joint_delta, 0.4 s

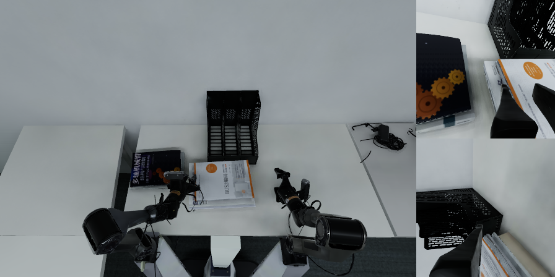R joints -4 80 -3 -20 -44 95, 272 -262 84, 85 18 -50, -49 -10 -87, 99. L joints -48 79 -17 -48 -34 8, 269 126 116, 82 -27 -51, -15 -95 26, 35. Camera -123 16 1021, 55 3 -83, 2 -100 -3

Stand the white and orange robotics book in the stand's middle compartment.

L473545483492471510501
